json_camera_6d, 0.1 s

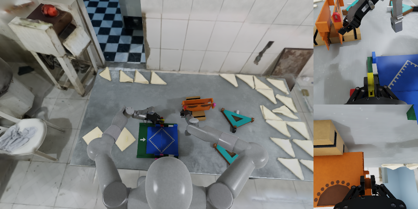R 213 48 1266, -7 -33 94, -99 9 -4, 12. L 34 116 1244, 91 22 36, -2 87 -49, 12. Camera 1227, 0 -49 -87
{"right": {"position": [0.213, 0.048, 1.266], "rotation": [0.072, 0.940, 0.335, -0.995, 0.091, -0.042], "gripper": 0.012}, "left": {"position": [0.034, 0.116, 1.244], "rotation": [0.418, -0.433, -0.798, -0.022, 0.874, -0.486], "gripper": 0.012}}

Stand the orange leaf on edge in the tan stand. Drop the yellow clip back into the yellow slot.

{"right": {"position": [0.213, 0.054, 1.274], "rotation": [0.074, 0.940, 0.332, -0.995, 0.093, -0.043], "gripper": 0.000}, "left": {"position": [0.034, 0.116, 1.244], "rotation": [0.418, -0.433, -0.798, -0.022, 0.874, -0.486], "gripper": 0.000}}
